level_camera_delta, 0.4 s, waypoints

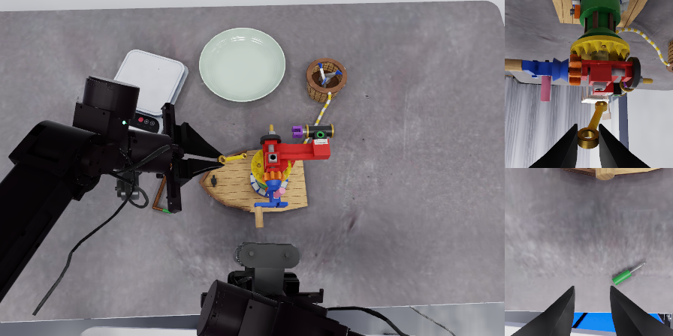R 5 605 13, -15 92 35, 99 16 0, 26. L -56 537 193, 81 58 10, -14 3 99, 15. Camera 748, 0 95 32, 100 0 0

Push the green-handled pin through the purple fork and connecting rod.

R521538471457555511499 L528514545565530491485
